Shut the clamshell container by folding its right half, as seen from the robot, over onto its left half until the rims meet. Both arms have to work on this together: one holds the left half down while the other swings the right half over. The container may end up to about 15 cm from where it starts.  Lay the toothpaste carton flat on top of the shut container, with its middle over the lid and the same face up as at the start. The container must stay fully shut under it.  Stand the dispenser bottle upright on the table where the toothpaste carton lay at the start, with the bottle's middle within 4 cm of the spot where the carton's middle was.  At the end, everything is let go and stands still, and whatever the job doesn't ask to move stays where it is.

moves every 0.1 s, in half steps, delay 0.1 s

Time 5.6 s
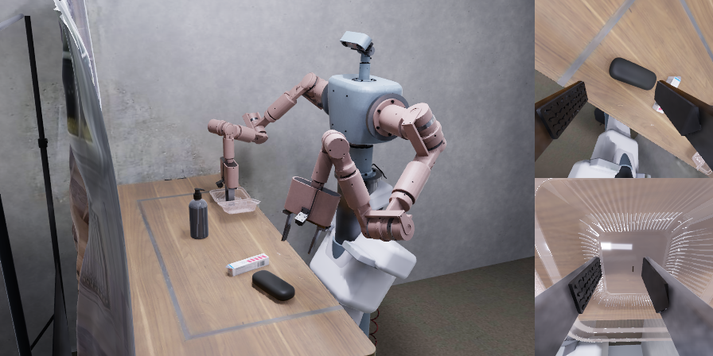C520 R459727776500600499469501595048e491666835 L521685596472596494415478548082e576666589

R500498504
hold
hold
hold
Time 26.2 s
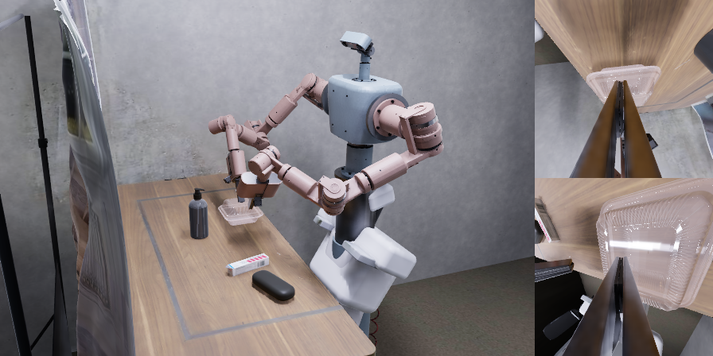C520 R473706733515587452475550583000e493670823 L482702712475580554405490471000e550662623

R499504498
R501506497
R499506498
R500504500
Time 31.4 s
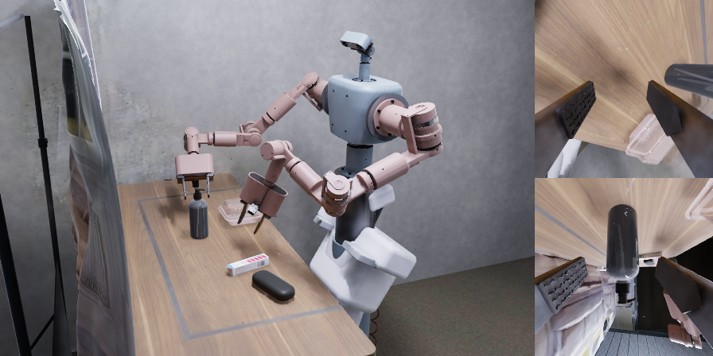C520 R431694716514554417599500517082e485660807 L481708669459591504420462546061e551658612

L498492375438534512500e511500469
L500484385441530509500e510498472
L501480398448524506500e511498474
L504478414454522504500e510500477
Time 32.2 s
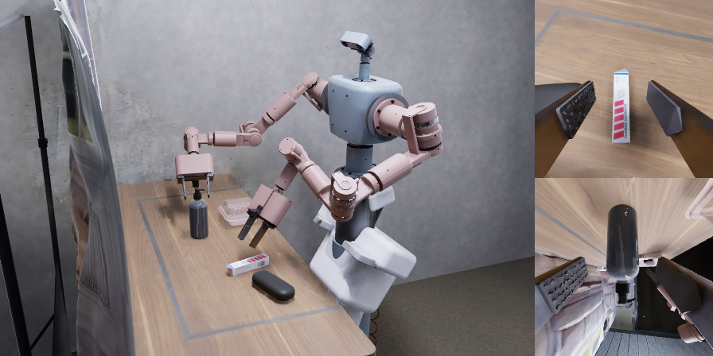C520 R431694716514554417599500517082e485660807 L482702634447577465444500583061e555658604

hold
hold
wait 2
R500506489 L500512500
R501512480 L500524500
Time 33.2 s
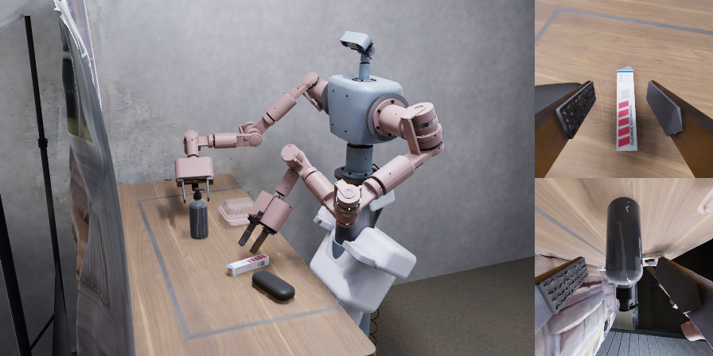C520 R432696711514553416599500516082e485660804 L482708633447577464444501583061e559664606

R504508472 L501530502
R504508472 L503530501e525536518
R506508472 L503530501e529540523
R506508474 L503534503
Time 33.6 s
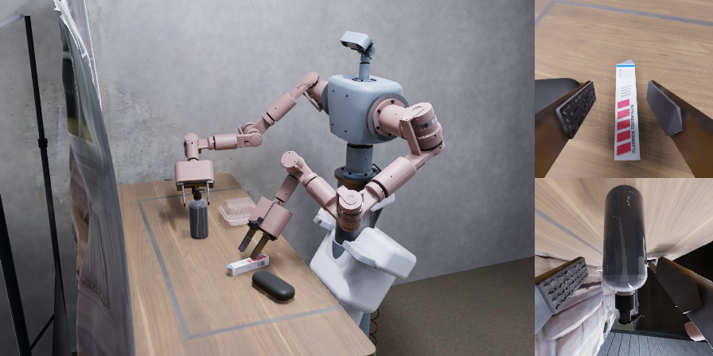C520 R432698705514553416599500516082e485659800 L482714633447577463444501583061e562669608

R505508474 L503532501
R502506480 L503524501
R504506479 L503524501e518524518
R505506474 L500526500e522528521
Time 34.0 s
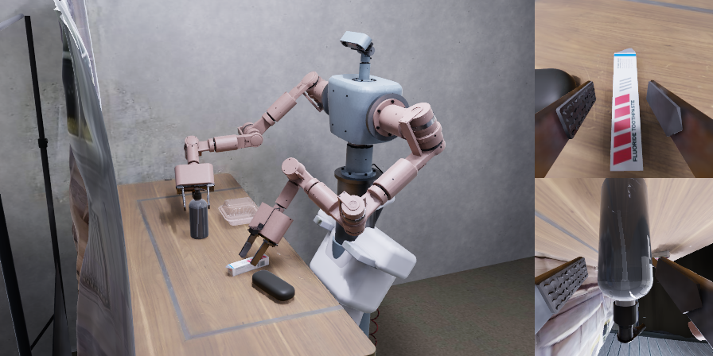C520 R433699701514553416599500516082e486658797 L482719633447576463444501583061e566673610

R508506471 L503530501
R505504476 L503524501
R504502488500498500479 L501512502500498500460
R501500497500498500479 L500504500500498500460
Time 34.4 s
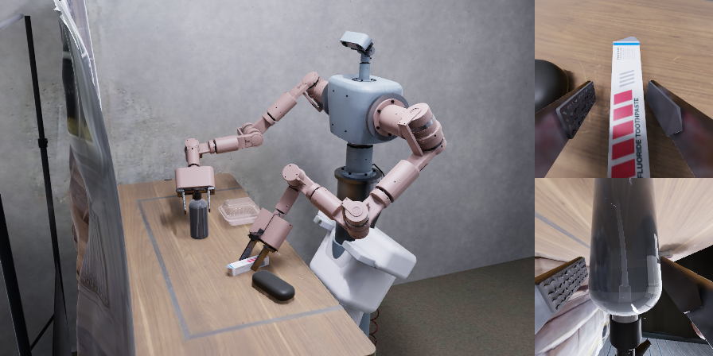C520 R434700696515553416599500517071e486657794 L482723634447577463443501582039e569676611

R500500500500500500490 L500500500500500500481
R500500500500500500493 L500500500500500500493
R500500500500500500493 L501500502500500500493
R500500500500500500493 L500500500500500500493
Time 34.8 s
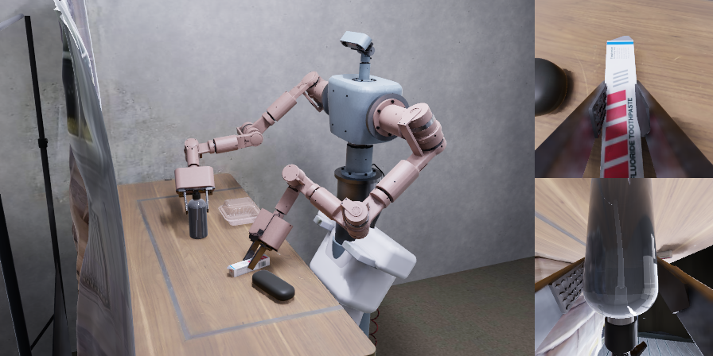C520 R434700696515553416599500517069e486656794 L482723634447577463443500582027e569676612

L500500500500500500504
R500498500 L500494500
R500494500 L500486500
R500488500 L501476502e499502509
R498484501 L499468503e496502510
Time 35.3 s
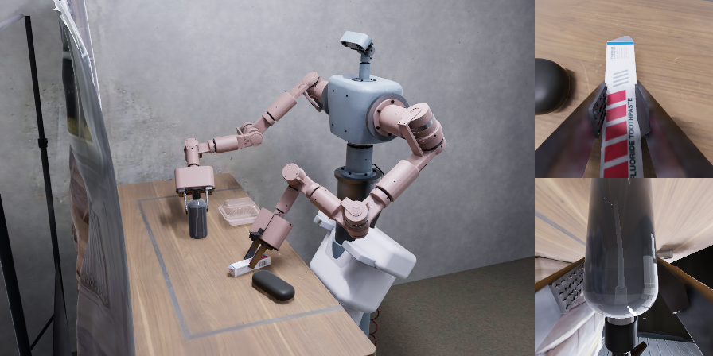C520 R434699696514553416599500517069e486656794 L482721634448577463443501582027e568676612

R500486500 L504470509
R500488500 L507474512
R500488500 L506476515
R500488500 L507476517
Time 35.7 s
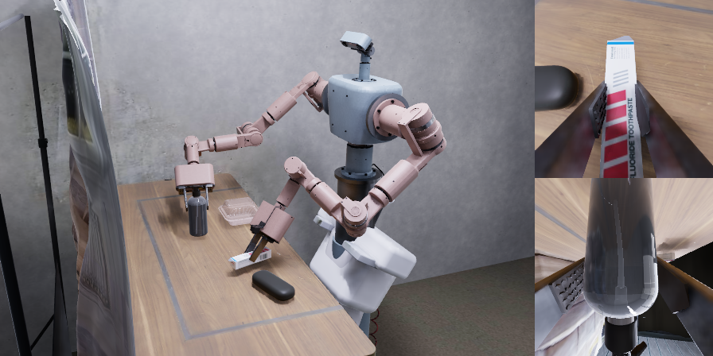C520 R434697696515553416599500517069e486656794 L484716636448577463443501582027e567675614

R500488500 L507474517
R500492500 L505482511
R500470500 L513462527
R498446501 L525436546
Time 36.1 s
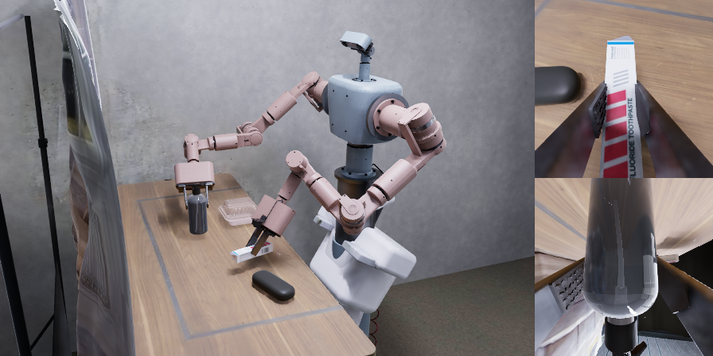C520 R434694696515554417599499517069e485655794 L486710639448577463443501582027e563673617

R498432501 L526422558
R498428501 L526422558
R498446501 L519442546
R498462501 L513460531
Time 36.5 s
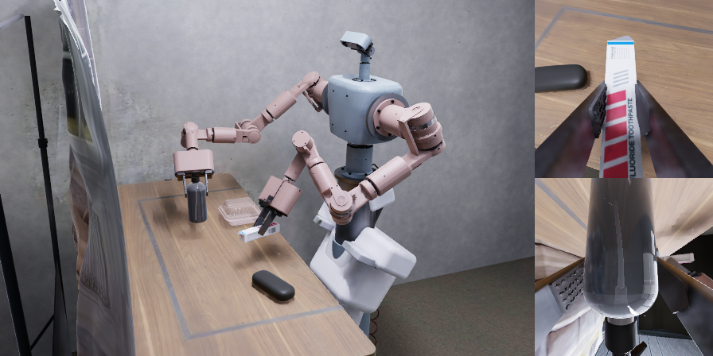C520 R434680696514553417599500517069e483653794 L491696650448577463443501582027e557669624

R500482500 L506480515
R500494500 L500494504
hold
hold
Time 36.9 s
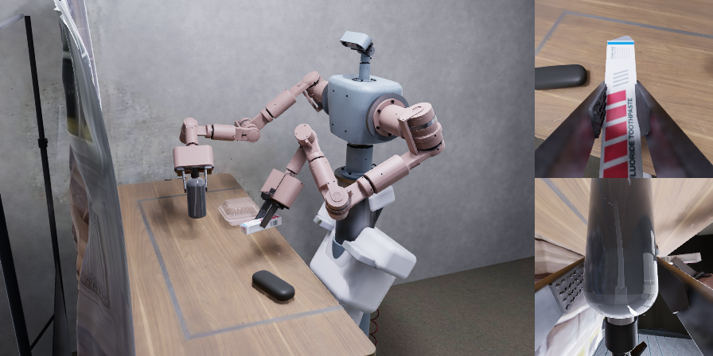C520 R434679696514553417599500517069e483652794 L492694652448577463443501582027e554667628

L494500511500504500500e499498503
L476504542499518498500e494494511
L456510583498538494500e487488521
L444514621497554493500e480482530
L441516652497562493500e477476538
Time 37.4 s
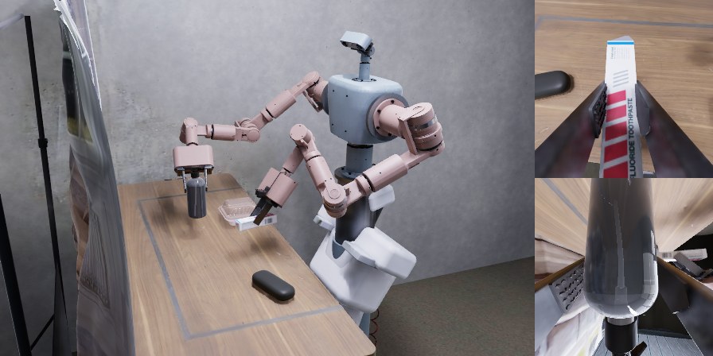C520 R434679696514553417599500517069e483652794 L484696667443578476465504594027e552665631

L445516676500568494500e475472545
L455514689503570497500e476472547
L467510687504566498500e478470546
L477506676505560502500e480470547
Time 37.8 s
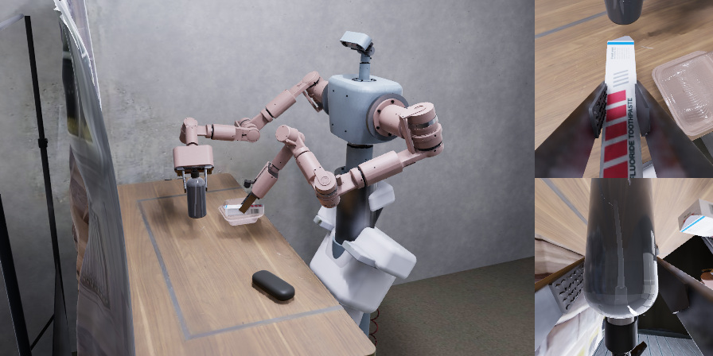C520 R434679696514553417599500517069e483652794 L474699704441580506515504599027e548660640

L484498660506552504500e484474541
L489496632507542506500e488478535
L495492597507530506500e491482525
L498496557503518503500e495490515
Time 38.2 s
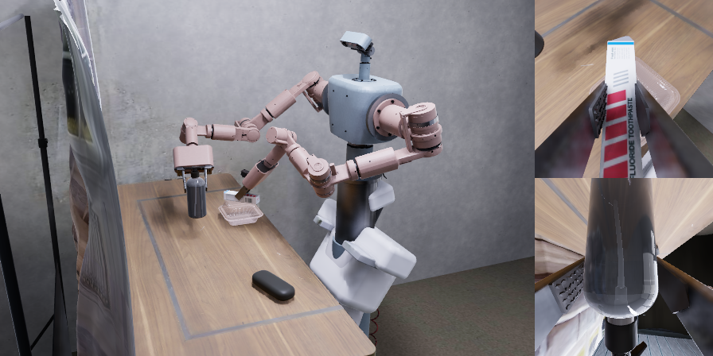C520 R434679696514553417599500517069e483652794 L471698732443577528545501589027e545656647

L498498522503508501500e499496507
L500500504
hold
hold
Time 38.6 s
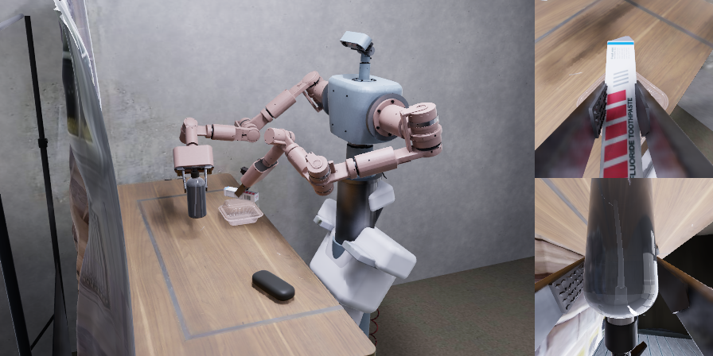C520 R434679696514553417599500517069e483652794 L471698735444577531548500588027e545655648

hold
L500512500
L500524500
L502524499
L500520500
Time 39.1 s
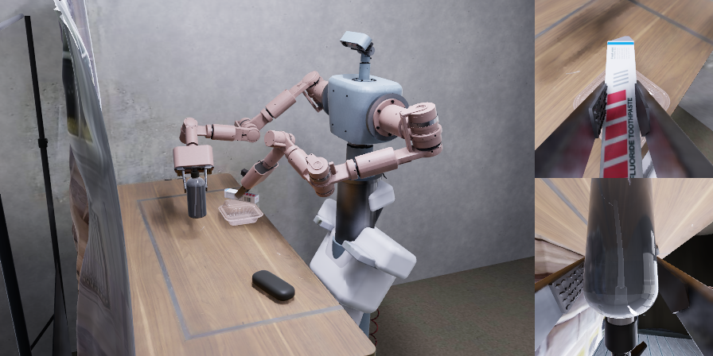C520 R434679696514553417599500517069e483652794 L471701735444577531549500587027e545656648

L500520500
L500514500
L500508500
L499504498499498498536
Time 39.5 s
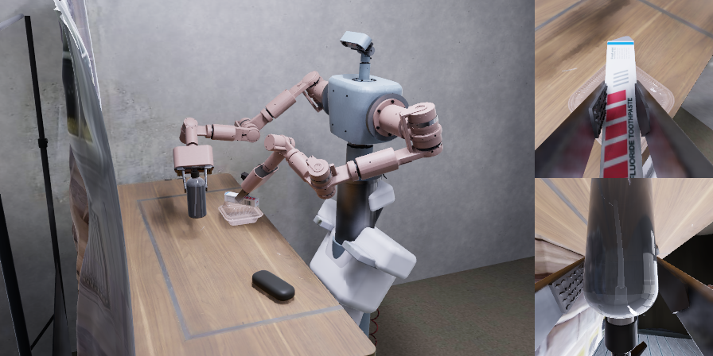C520 R434679696514553417599500517069e483652794 L471704735444576532549500587027e546658648

L500502500499498498536
L500502500498500501515
hold
hold
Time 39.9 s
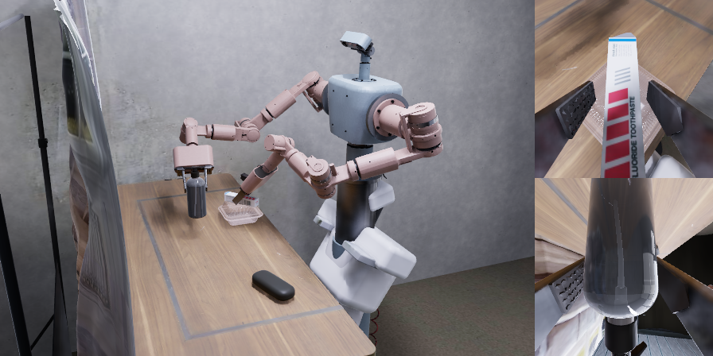C520 R434679696514553417599500517069e483652794 L471705735444577530548501588062e546657648

hold
L500488500
L500478500
L500458500
L500442500
